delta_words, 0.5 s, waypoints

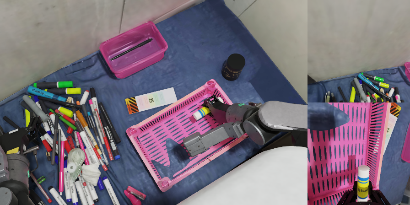R 153 817 288, -27 86 43, -48 -51 71, 20. L -312 679 202, -31 59 75, 92 -1 39, 70. Camera 900, 0 94 35, 100 0 0

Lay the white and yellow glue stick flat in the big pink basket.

R left 9 down 2 tipaway 1 cw 2 tipleft 2 close 13
